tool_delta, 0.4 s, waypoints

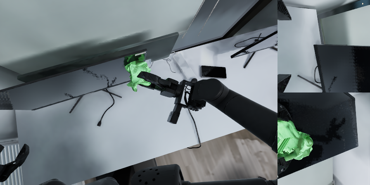R -3 499 169, -95 -8 31, 8 -100 -1, 64. L -565 674 -89, -2 56 83, 100 -1 3, 108. Camera 871, 1 98 21, 100 -1 0

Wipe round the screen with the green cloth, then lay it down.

R501550501499500499461
